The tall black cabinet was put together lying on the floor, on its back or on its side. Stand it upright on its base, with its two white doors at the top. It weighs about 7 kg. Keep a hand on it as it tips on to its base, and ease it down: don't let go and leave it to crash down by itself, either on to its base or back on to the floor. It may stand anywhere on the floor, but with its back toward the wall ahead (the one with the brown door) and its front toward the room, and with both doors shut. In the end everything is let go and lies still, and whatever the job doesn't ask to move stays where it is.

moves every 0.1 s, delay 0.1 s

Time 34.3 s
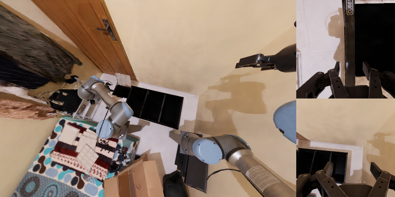C570 R596582309508587548598501482087 L313810391505599516596500473055

L500517502
L500516502
L500515502
L501513501
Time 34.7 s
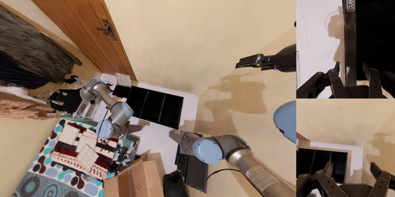C570 R596582309508587548598501482087 L313816392505599516596500473055

L500512502
L501511501
L500509502
L501508501
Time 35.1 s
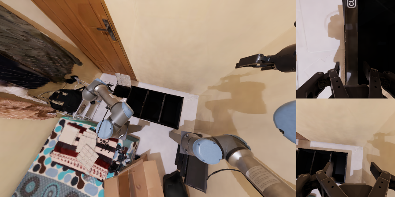C570 R596582309508587548598501482087 L313820392505599516596500473055

L501508502
L501508501
L501507501
L500506501
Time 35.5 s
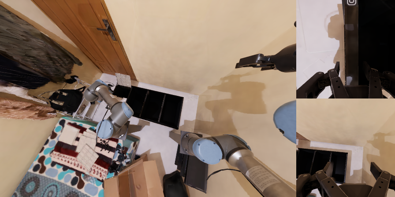C570 R596582309508587548598501482087 L313823392505599516596500473055

L500505501
L500504501
L501504501
L501504501
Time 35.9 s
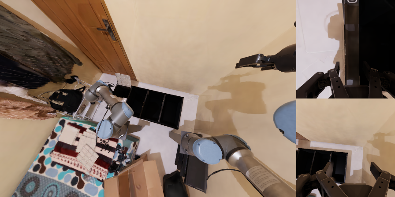C570 R596582309508587548598501482087 L313825392505599516596500473055

L501504501
L500503500
L500502501
L500502501500500500491
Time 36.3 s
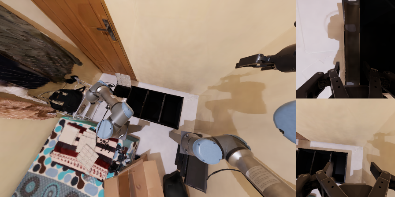C570 R596582309508587548598501482087 L314826392505599516596500473055

L500502501500500500491
L501503500500500500492
L501503500
L501503500
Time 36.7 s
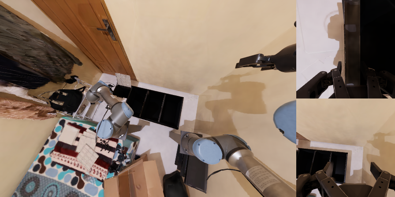C570 R596582309508587548598501482087 L314827392505599516596500473046

L500502501
L500502501
L500502501
L500503501
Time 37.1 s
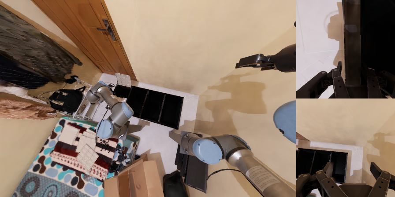C570 R596582309508587548598501482087 L314828392505599516596500473046

L500502501
L500501500500500500460
L501500500500500500460
L501500500500500500460
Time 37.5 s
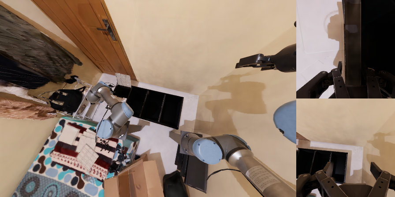C570 R596582309508587548598501482087 L314829392505599516596500473036

L499499501500500500473
L499496500500500501477
L497496503501500501477
L500500500500500500477
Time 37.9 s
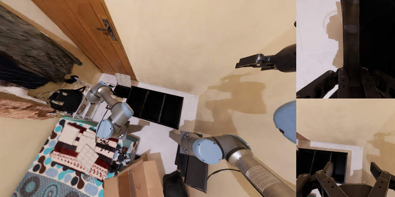C570 R596582309508587548598501482087 L315829391506599516596499473024

L500500500
hold
hold
L498500502
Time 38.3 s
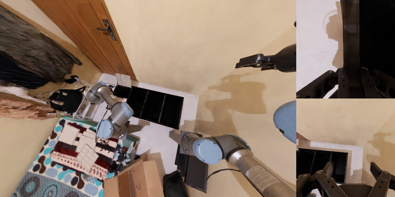C570 R596582309508587548598501482087 L315829391506599516596498473024

L498500503
L498500503
L499499501
L497499504
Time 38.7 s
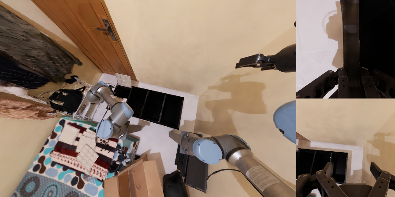C570 R596582309508587548598501482087 L316829390506599516596498473024

L496498506
L495496506
L492495510
L493493509
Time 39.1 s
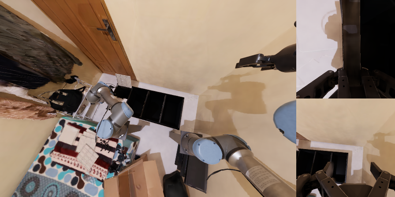C570 R596582309508587548598501482087 L316831389507599516596497473024

L493492508
L493492509
L494492508
L493492508
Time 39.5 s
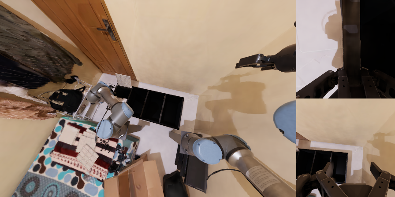C570 R596582309508587548598501482087 L316831390507599515596497473024

L493492508
L492491511
L492490510
L491488510
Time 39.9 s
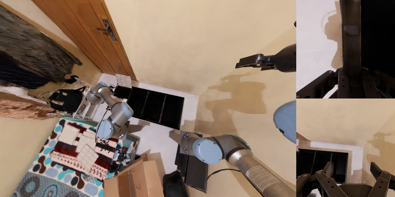C570 R596582309508587548598501482087 L317832389508599515596497473025

L491488510
L492492507
L493493506
L493493506
L493493506
L493493506
L493493506
L492493506
L493493506
L491491507502500502514
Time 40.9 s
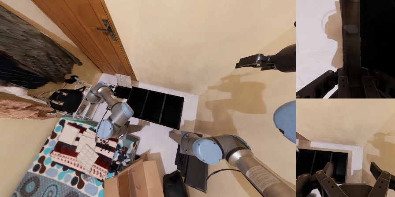C570 R596582309508587548598501482087 L317831390507599515596497473024

L490489508502500503500
L490488508502500503518
L492490505502500503510
L495494503
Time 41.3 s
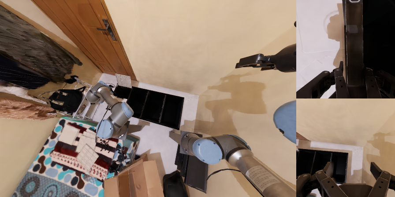C570 R596582309508587548598501482087 L315828391505598517596500473042

L497495502
L497494503
L498491503
L498493503
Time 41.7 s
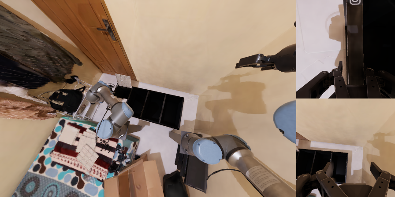C570 R596582309508587548598501482087 L315827391504598517596501473042

L497494503
L497497503
L497497502
L497497503
L497497503
L497497502
L498497502
L498497502
L498498502
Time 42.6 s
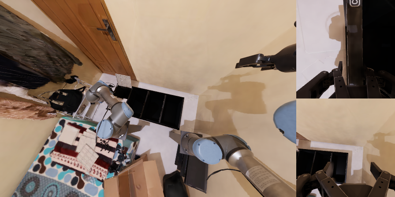C570 R596582309508587548598501482087 L315827392504598517596501473042

L498498502
L498498502
L498498502
L498498501
L499499500
L499500499500499500500
L500500498
L500500497
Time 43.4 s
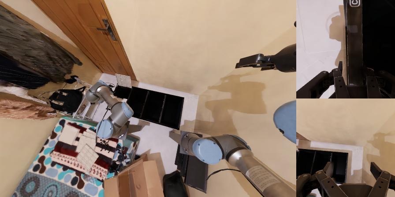C570 R596582309508587548598501482087 L315827392504598518596501473042

L500501496
L500501497
L501501497
L502502496
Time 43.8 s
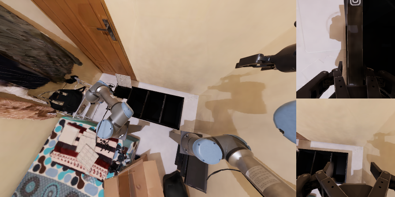C570 R596582309508587548598501482087 L314827391504598518596501473042

L501502497
L500501497499500499490
L501502497499500499490
L502502496499500499491
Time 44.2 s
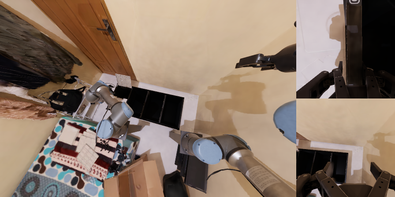C570 R596582309508587548598501482087 L315827390504598517596501473037

L501501497
L501500497
L501501497
L503501497
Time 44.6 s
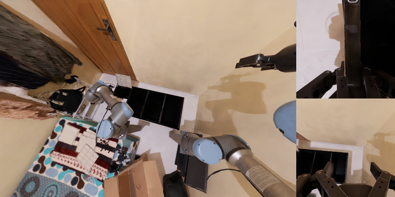C570 R596582309508587548598501482087 L316827389504598517596500473032

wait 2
L500501499
hold
L500501500500499499495
L500502499500499499495
L500502499500499499494
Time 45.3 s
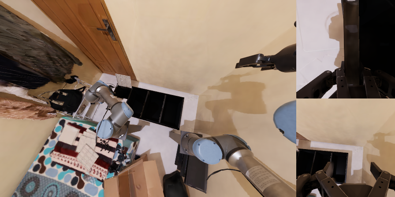C570 R596582309508587548598501482087 L316827389505598517596500474029

L501502499
hold
L500500500
hold
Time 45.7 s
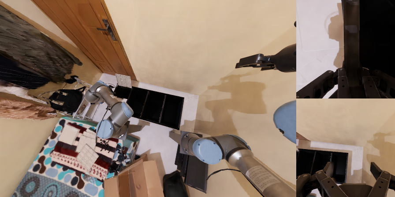C570 R596582309508587548598501482087 L316828389505598517597499474026

hold
L500500500500500500495
L500500500500500500495
L500499500500500500491
L499499500500500501493
L499499500500500501477
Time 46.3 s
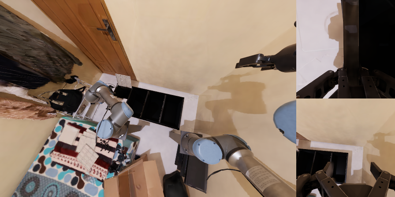C570 R596582309508587548598501482087 L316828389505598517597499474024

L499499500500500500477
L499499500500500500477
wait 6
L499499501
L499498501
L498498501
L498498502
L498497503
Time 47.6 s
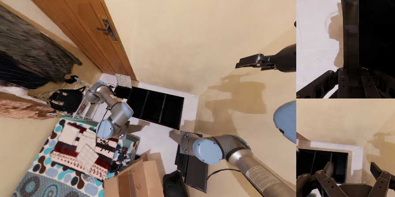C570 R596582309508587548598501482087 L316828389505598517597500474024

L497497503
L497497503
L497497503
L497496504
L497496504
L497495504
L497495504
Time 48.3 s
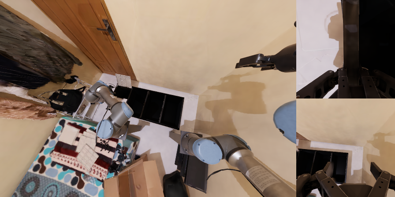C570 R596582309508587548598501482087 L316828389505599516597499474024

L497494503
L497494504
L498493504
L498493504501500502490
L498492504
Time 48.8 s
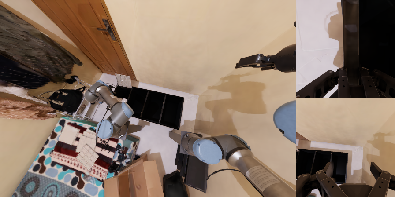C570 R596582309508587548598501482087 L316827388505599516597499474024

L498491504
L500490503
L500500500
L500500500500500500490
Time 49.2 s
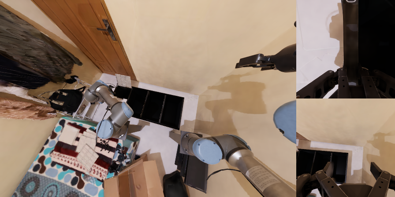C570 R596582309508587548598501482087 L316826388504599516597500474024

L498505501
L499505500
L499504500
L499507502
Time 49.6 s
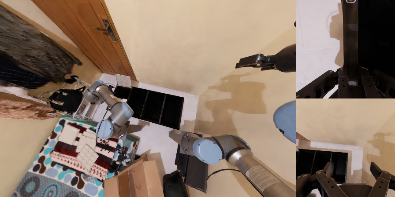C570 R596582309508587548598501482087 L316826388503599516597501474024

L499510501
L496515505
L498513502
L495521506
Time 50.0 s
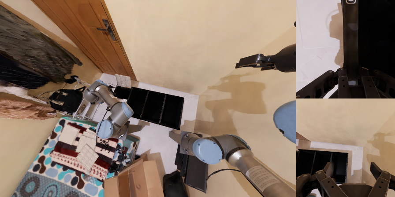C570 R596582309508587548598501482087 L316826386503599515597501475024

L494519508
L494518505
L499516501
L497520502
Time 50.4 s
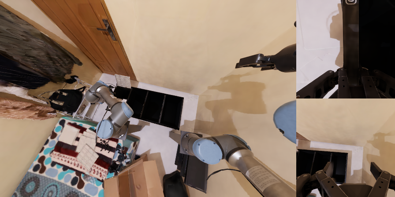C570 R596582309508587548598501482087 L315828388503599516597501475024

L498518501
L498522504
L500520501
L501524503
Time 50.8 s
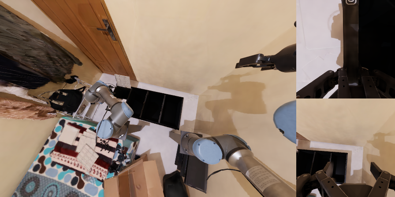C570 R596582309508587548598501482087 L314827387501599516597503475024

L501524505
L500520503
L499522508500501497473
L500524505500501497477
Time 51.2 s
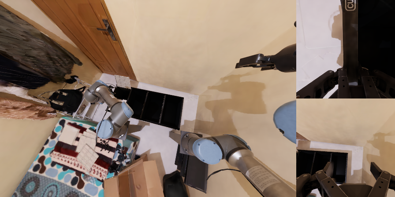C570 R596582309508587548598501482087 L315826386502599516597502476024

L498523508500501498477
L501523505500501498477
L498525512501502497490
L498525513501502497490
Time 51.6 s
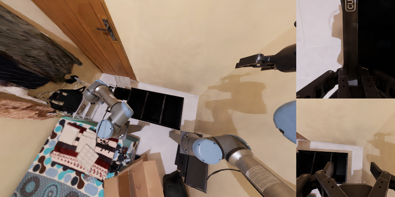C570 R596582309508587548598501482087 L316826384500599515597503476024

L497525515501502497490
L498524516502502496490
L495526523502503496490
L495521518502502497490
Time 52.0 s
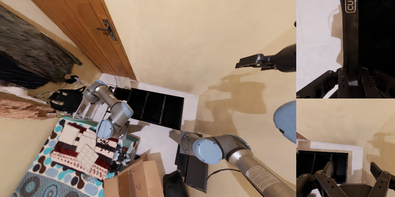C570 R596582309508587548598501482087 L316825382500599514597504477030

L498528523502503496471
L498526525502503495477
L497516519502503497477
L502519517501503495473
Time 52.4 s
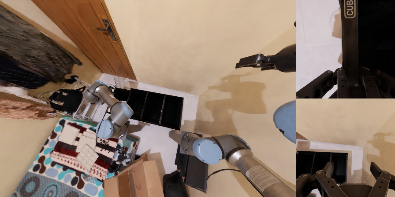C570 R596582309508587548598501482087 L315827383499599515597504477024

L503517517502503495477
L503518518502503495477
L503518520502504495477
L502514517502503496490
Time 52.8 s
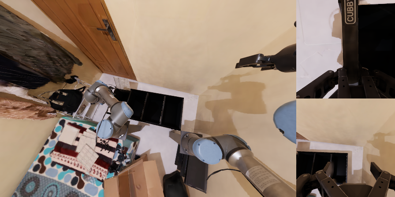C570 R596582309508587548598501482087 L315827382500599514597504478029

L502516520502504496472
L504515518501504495477
L502513522503504495475
L501518530503506494476
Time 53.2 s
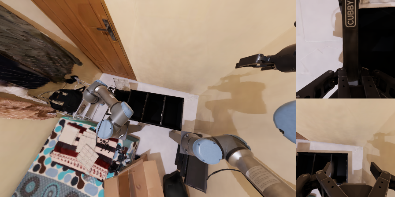C570 R596582309508587548598501482087 L315828381499599513598504479024

L506517524503505495476
L503518534504507493476
L501519540504508492490
L500515532504506495490
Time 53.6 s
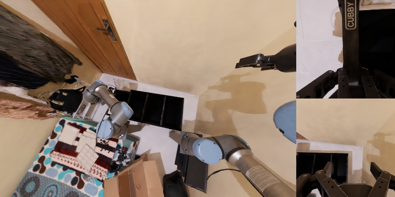C570 R596582309508587548598501482087 L315826379497599513598506480028

L503520533504507493473
L504512528503506493476
L503513533504507493476
L500512531504506495477
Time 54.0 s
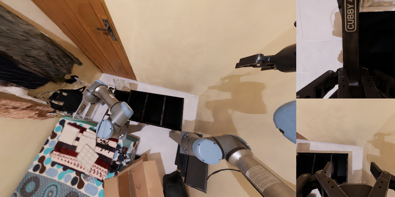C570 R596582309508587548598501482087 L316829381499599513598503479026

L505507517502504496473
L506504509502503497477
L508504499500501498477
L509505502501502498477
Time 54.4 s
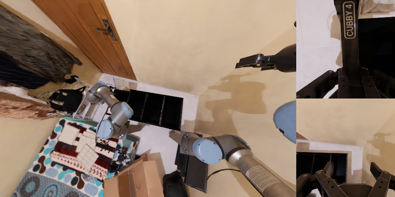C570 R596582309508587548598501482087 L315830386502599515597502476024

L509506505501502498490
L511506504501502497490
L513506501501502497490
L511506507502503497490
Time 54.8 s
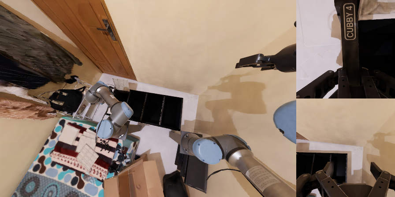C570 R596582309508587548598501482087 L313829385500599514597503477024

L513508508502503496490
L513505505501503497490
L509505498
L508505497
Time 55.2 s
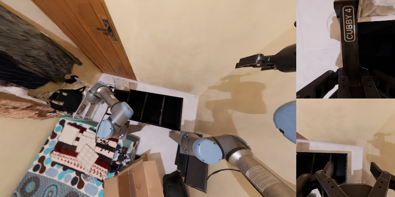C570 R596582309508587548598501482087 L314830387503599516597502475024

L508505498
L508505498
L508505498500500498532
L508505498500500499532
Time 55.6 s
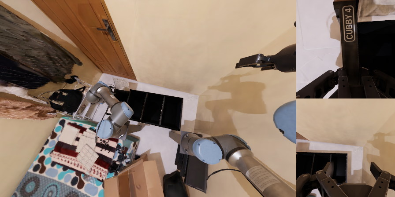C570 R596582309508587548598501482087 L314830387502599516597502475024

L508505498500500499532
L506505496499500499521
L504503497500500499508
L502502499
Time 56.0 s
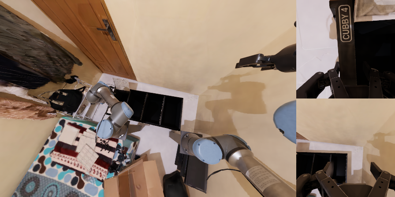C570 R596582309508587548598501482087 L316831387503599516597501475055

L500500499
hold
hold
L498499502
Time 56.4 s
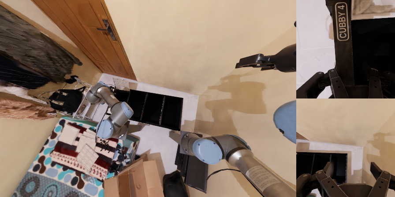C570 R596582309508587548598501482087 L317831386504599516597500475055

L498499502
L499499501
L500499493
L498498488
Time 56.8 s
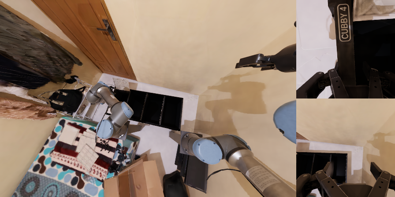C570 R596582309508587548598501482087 L317831387504599516597501475055

L496496485500499500500
L496496485
L496496486500499499500
L496496487
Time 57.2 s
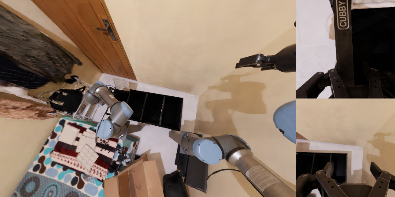C570 R596582309508587548598501482087 L316830381504599516597500476055

L496496488500499499500
L497497489
L497497490
L498498494
